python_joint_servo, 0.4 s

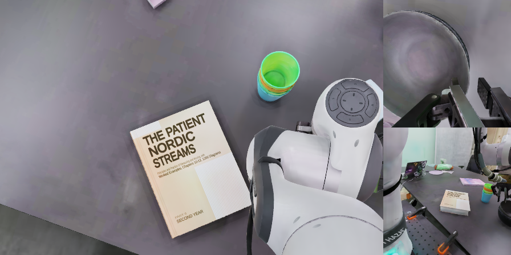R joints -4 24 -7 -123 -15 154 -1, 583 -133 112, 10 -17 -98, -4 98 -17, 31. Camera 335 88 1061, 21 5 -98, 25 -97 0
arm.servo_j([-0.078, 0.421, -0.123, -2.154, -0.254, 2.694, -0.024])
arm.gripper.move(0.031)

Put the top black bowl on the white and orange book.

arm.servo_j([-0.069, 0.441, -0.136, -2.169, -0.273, 2.733, -0.004])
